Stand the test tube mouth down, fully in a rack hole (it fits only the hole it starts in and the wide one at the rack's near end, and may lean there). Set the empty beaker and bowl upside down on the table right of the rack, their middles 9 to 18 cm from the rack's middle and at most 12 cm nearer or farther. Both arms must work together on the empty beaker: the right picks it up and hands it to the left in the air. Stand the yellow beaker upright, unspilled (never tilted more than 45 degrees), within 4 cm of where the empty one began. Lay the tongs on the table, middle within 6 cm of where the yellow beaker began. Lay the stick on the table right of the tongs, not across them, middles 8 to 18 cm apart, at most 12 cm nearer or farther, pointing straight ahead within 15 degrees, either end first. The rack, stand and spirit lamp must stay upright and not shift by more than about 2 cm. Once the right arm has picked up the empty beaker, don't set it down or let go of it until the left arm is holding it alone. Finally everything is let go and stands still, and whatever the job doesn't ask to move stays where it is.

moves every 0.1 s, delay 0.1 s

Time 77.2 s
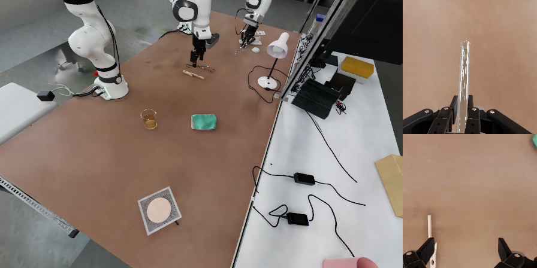C555 R504647480500600500457500410089e397530462 L596671600468589468422495563018e539546687

L507462540524490489490
L507461540525490489490
L507461540525490489490
L509465541524490489490
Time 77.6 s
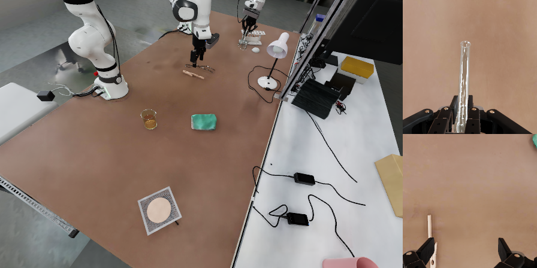C555 R504647480500600500457500410089e397530462 L599654617485599498413488548018e523535685

L509468540524489489490
L509475541524489489490
L510478541525490489490
L510482541524490489490
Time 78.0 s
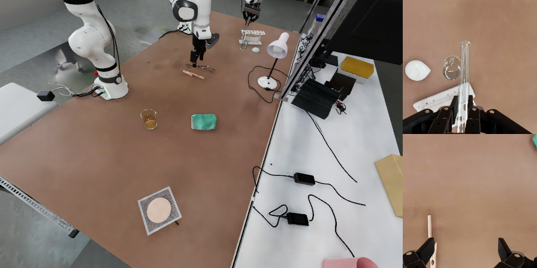C555 R504647480500600500457500410089e397530462 L601642634497595532405488529018e516532684

L510484541524490489490
L510489538522491490490
L509491536520492491490
L508496529514494493490
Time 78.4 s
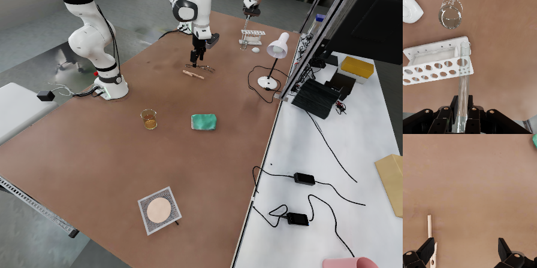C555 R504647480500600500457500410089e397530462 L604636652503579561401494512018e517533681

L507500523510496495490
L505504515505498497490
L503506509
L503503503
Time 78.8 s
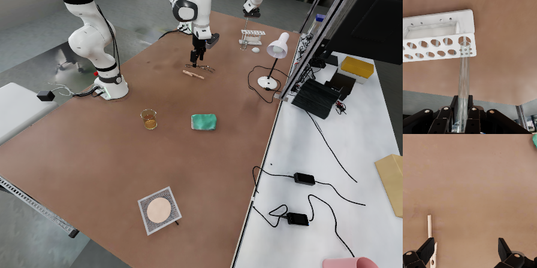C555 R504647480500600500457500410089e397530462 L606636660503570571400499506018e520535680

L502501501
L502499500
hold
hold
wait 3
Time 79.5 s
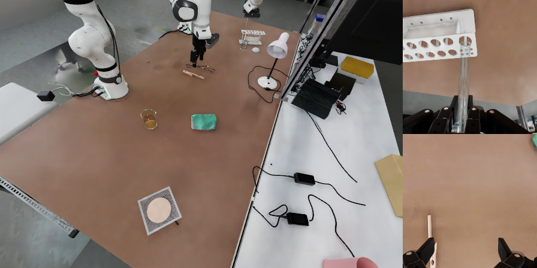C555 R504647480500600500457500410089e397530462 L606637661503570571400499506018e520535680

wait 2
L500502501
L500503501
L501506502
L501507503
L502508504
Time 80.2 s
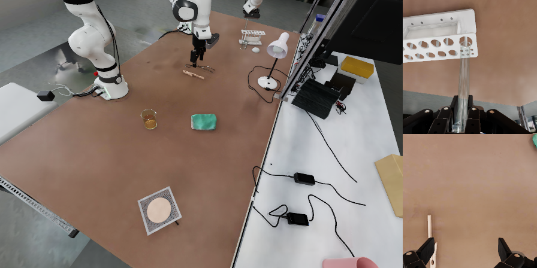C555 R504647480500600500457500410089e397530462 L606638661504570571400499506018e520535680

L501508504
L501507503
L501506503
L501505504
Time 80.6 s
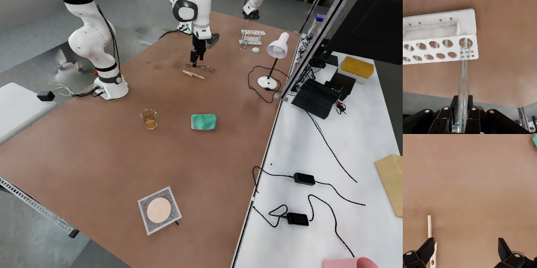C555 R504647480500600500457500410089e397530462 L606641663504570571400499506018e521535680

L501505504
L501505503
L501504501501500500490
L501503499502500500490
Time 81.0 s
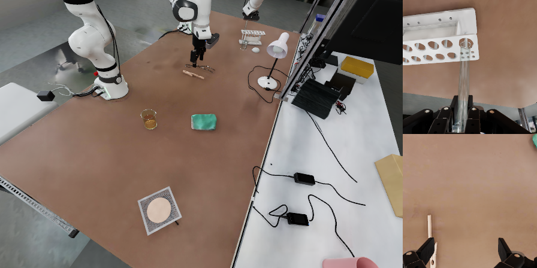C555 R504647480500600500457500410089e397530462 L607642664504570571400499506018e521535680

L500503497503500500490
L499503496504500500490
L499502497504500500490
L500501497
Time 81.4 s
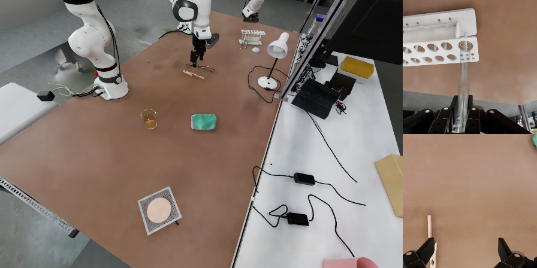C555 R504647480500600500457500410089e397530462 L607643663504567574400499506018e523537679

L501501498
hold
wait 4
L499502498503500499490
L499504496505500499490
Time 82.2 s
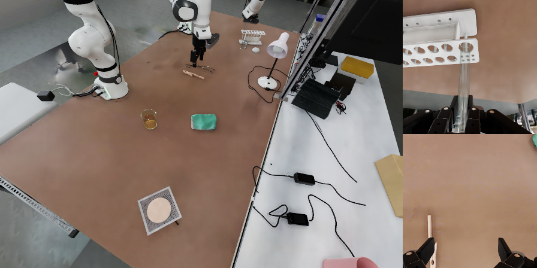C555 R504647480500600500457500410089e397530462 L607644662504566575400499506018e525538677

L499510493506500499490
L500514493506500500490
L501519496505500500490
L500524496505500499490
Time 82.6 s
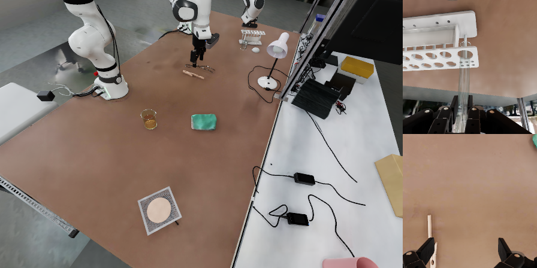C555 R504647480500600500457500410089e397530462 L606648660505560580400499506018e529542674

L500526498
L500526499
L502520500
L502515500
